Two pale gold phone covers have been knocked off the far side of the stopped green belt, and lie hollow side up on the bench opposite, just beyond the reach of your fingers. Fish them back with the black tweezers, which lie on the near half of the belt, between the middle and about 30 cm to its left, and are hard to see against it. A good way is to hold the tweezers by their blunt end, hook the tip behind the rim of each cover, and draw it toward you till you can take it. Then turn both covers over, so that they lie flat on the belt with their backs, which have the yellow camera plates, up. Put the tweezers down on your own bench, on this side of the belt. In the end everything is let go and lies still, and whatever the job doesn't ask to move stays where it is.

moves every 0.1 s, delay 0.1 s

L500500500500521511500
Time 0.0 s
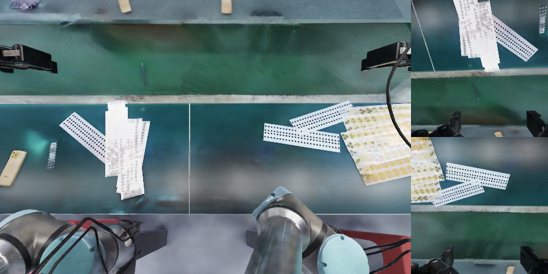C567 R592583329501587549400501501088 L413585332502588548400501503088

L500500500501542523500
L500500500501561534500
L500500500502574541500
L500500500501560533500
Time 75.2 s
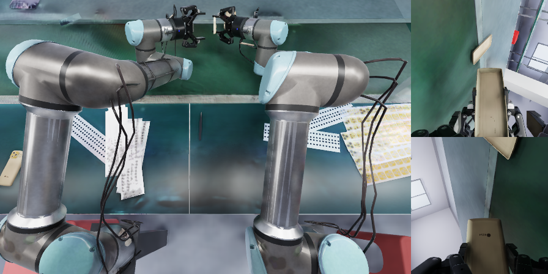C567 R511661461428537559505587452055 L501653448579533551503414551087

R513515498506492470490 L484497502
R512516498506491469490 L488497502
R511516498506491469490 L493497502
R512516498506491469490 L495497502
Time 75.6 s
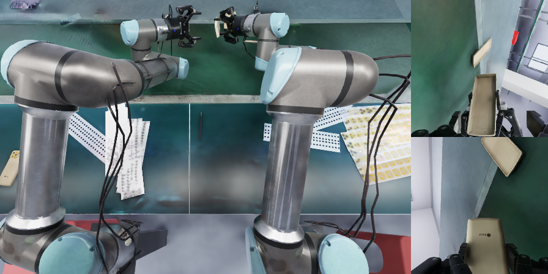C567 R515665461436551557530585457055 L498653448579533551503414551087

R512517498507491469490 L497497501
R512517498507491469490 L499497501
R512517498507491469490 L500498501
R512516498507492468490
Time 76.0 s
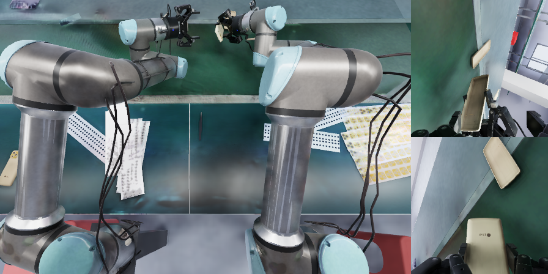C567 R518670461447564556554576465055 L497652449579533552503414550087

R512516498506492468490
R512516498506492468490
R512516498506492468490
R512516498506491469490
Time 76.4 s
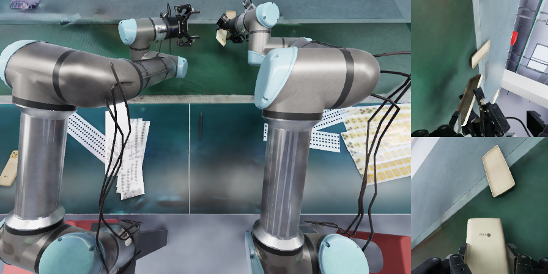C567 R521674460461573556575561473055 L497652449579532552503413550087

R512515498507491469490
R512515499507491469490
R512515499507491468490
R513516499507492468490
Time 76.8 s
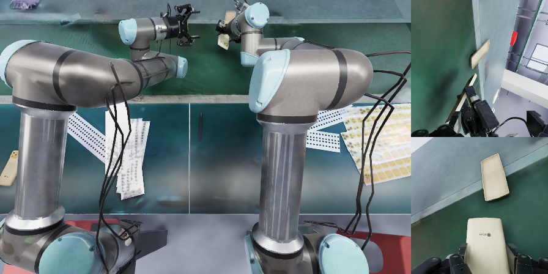C567 R524678460477578559590540482055 L497652449579532552503413550087

R512518499506492468490
R512518498506492468490
R511518499506493471490
R510517499505493474490
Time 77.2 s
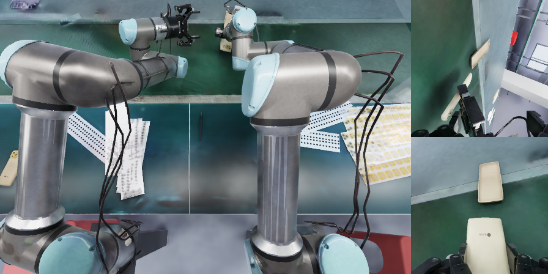C567 R527682460492579561598519489055 L497652449579532552503413550087

R507519499503495482490
R504519498502497488490
R502517498501498494490
R501514499501499497490
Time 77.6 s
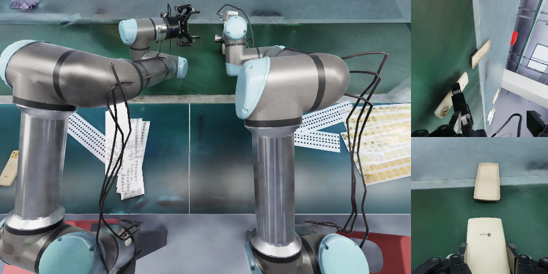C567 R529686460503577564600501494055 L497652449579533552503414550087

R500511499
R500509499
R499507499
R499506499500500500534
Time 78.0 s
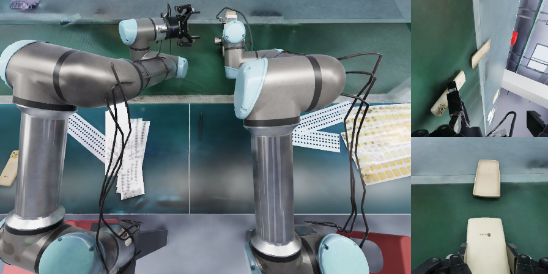C567 R529689460503576564600500494055 L497652449579533552503414550087

R499504499499500500534
R499503499499500500534
R499502499499500500534
R499498499500500500526
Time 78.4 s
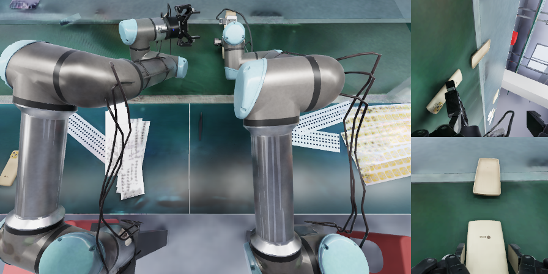C567 R529690460503577564600500494070 L497652449579533552503414550087

R499494500500500500511
R499491500
R500489500
R500486500
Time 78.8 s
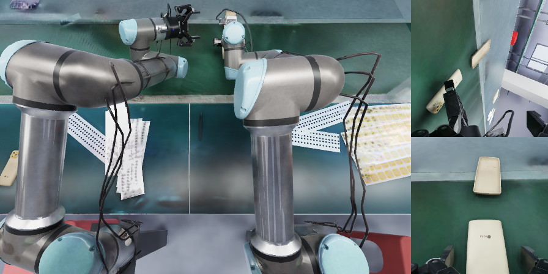C567 R529689460503577564600500494088 L497652449579533552503414550087

R500486500
R500487500
R500489500
R500490500
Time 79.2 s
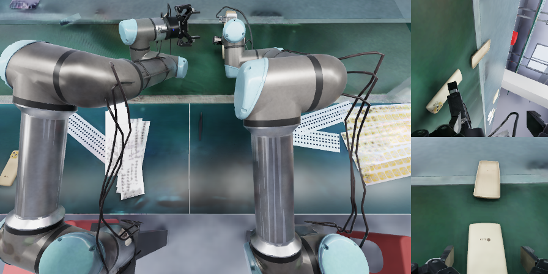C567 R529687460503577564600500494088 L497652449579533552503414550087

R500490500
R500491500
R500491500
R500492500
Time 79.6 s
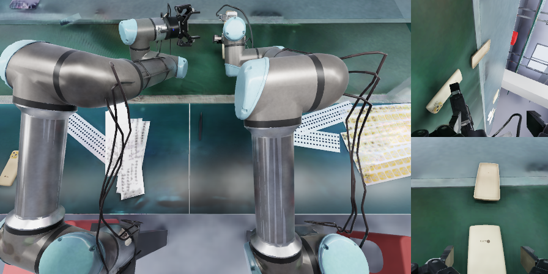C567 R529685460503577564600500494088 L497652449579533552503414550087

R500492500
R500493500
R500493500
R500493500
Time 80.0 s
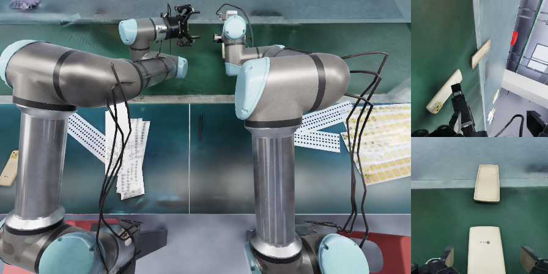C567 R529684460503577564600500494088 L497652449579533552503414550087

R500493500
R500492500
R500492500
R500492500
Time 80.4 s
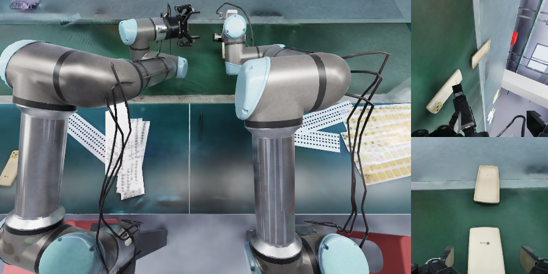C567 R529683460503577564600500494088 L497652449579533552503414550087

R500492500
R500493500
R500494500
R500495500
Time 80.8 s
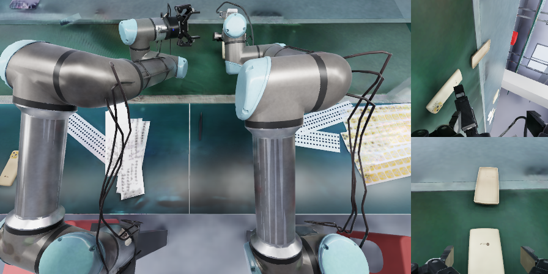C567 R529682460503577564600500494088 L497652449579533552503414550087

R500496500
R500497499
R500498499
hold
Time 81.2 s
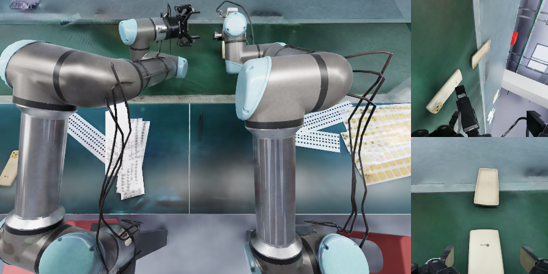C567 R529681460503577564600500494088 L497652449579533552503414550087

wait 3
R500501505
R501502518500501500500
R502503535500502500500
R504507552499504500500
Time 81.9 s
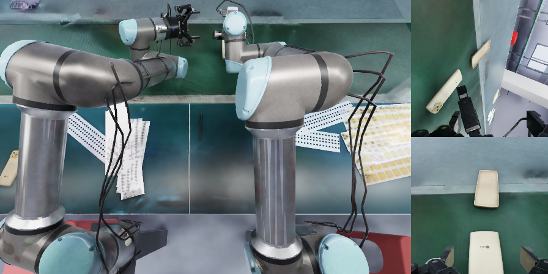C567 R529681462504576564600500494088 L497652449579533552503414550087

R506508563499505500500
R508508568499506500500
R509508565500506500500
R509508556500505500500
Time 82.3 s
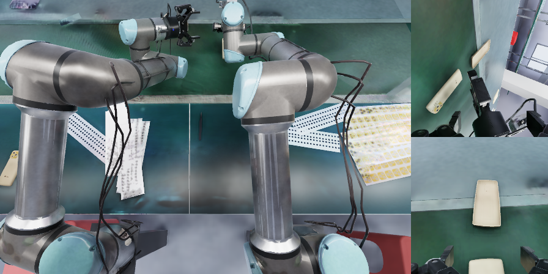C567 R530682477506577564599500490088 L497652449579533552503414550087

R508507542500504500500
R506506527
R504505515
R503505507
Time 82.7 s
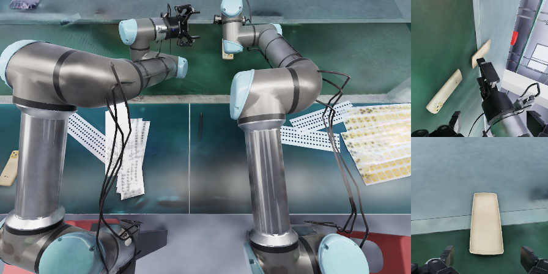C567 R531682486508576564599501487088 L497652449579533552503414550087

R502504503
R502504501
R502504501
R502504500
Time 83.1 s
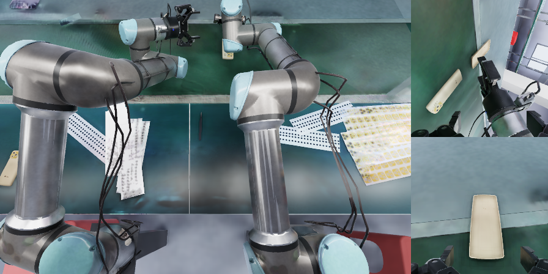C567 R531683488508576564599500487088 L497652449579533552503414550087

R502503500
hold
hold
hold
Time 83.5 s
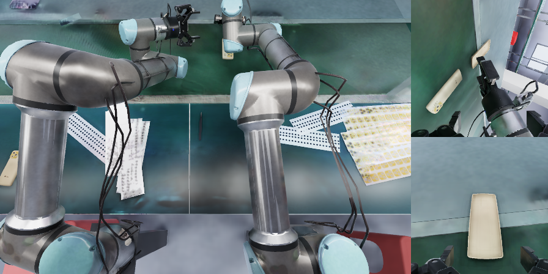C567 R532684488508577564599500486088 L497652449579533552503414550087

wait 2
R499503504500500500494
R500506509500500500494
R500509513500500500494
R501510516
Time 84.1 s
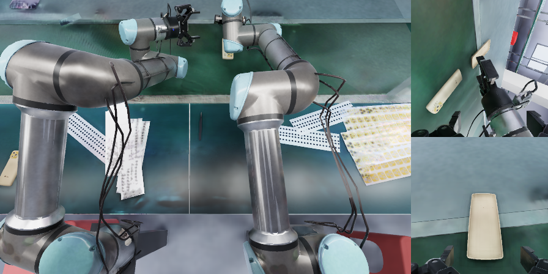C567 R532685489508577564599500486083 L497652449579533552503414550087

R501508513
R501509512
R501510511
R501509510
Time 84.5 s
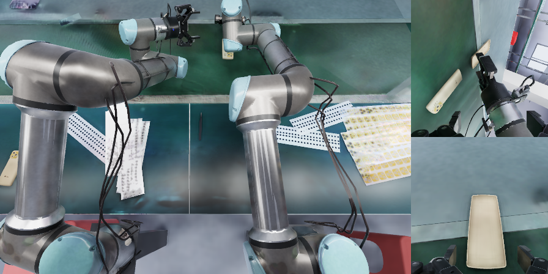C567 R532687492509577564599500486082 L497652449579533552503414550087

R501509508
R501509506
R500507504500500500460
R500505502500500500460
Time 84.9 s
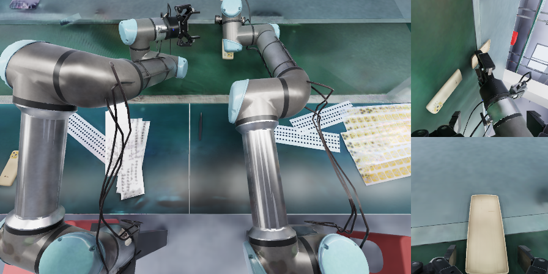C567 R533689494509577564599500486082 L497652449579533552503414550087

R500503501500500500460
hold
R500500501500500500460
R500500501500500500460
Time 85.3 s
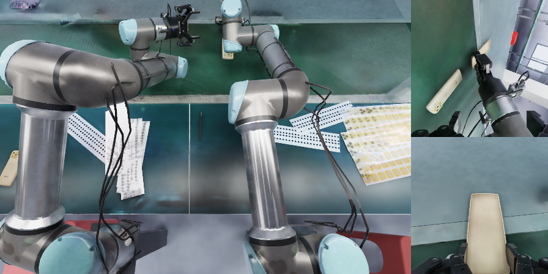C567 R533690494509577564599500486055 L497652449579533552503414550087

R500500501500500500460
R500500500500500500460
hold
hold
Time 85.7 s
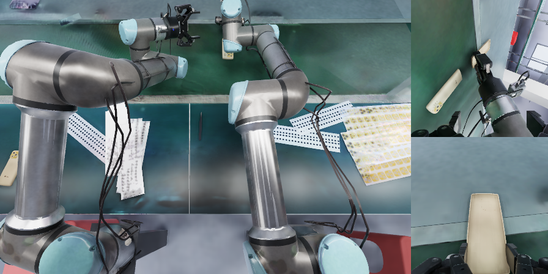C567 R533690494509577564599500486055 L497652449579533552503414550087

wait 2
R500495500
R500489500
R500484500
R500480500
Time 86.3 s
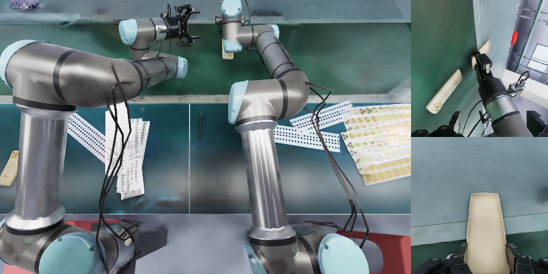C567 R533690494509577563599500486055 L497652449579533552503414550087

R500476500
R500476500
R500481500
R500485501
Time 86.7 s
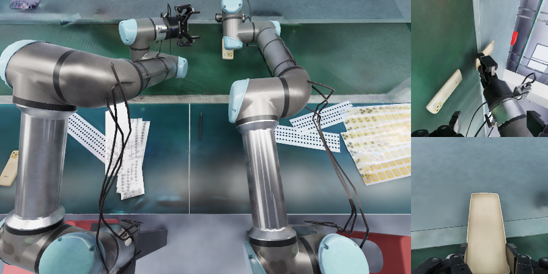C567 R533685494509577563599500486055 L497652449579533552503414550087

R500490501
R500493501
R500494501
R500494501
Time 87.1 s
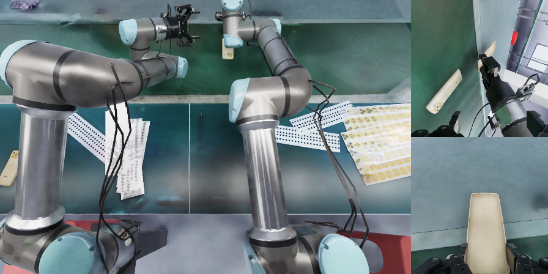C567 R533684494509577563599500486055 L497652449579533552503414550087

R500495501
R500496501
R500498500
R499499500
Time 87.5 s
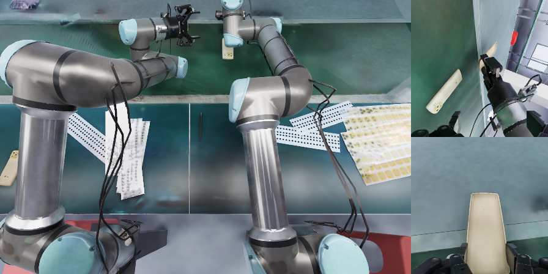C567 R533683494509577564599500486055 L497652449579533552503414550087

hold
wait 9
R500501500500500501490
R498500499501502505490
R494498498502503511490
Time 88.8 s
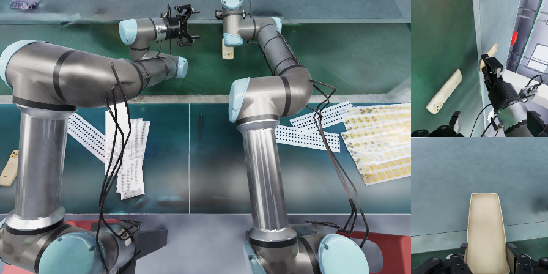C567 R532682494508577564599501486054 L497652449579533552503414550087

R490495497504506518490
R486488495505508525490
R481483491506510532490
R476479485505511539490
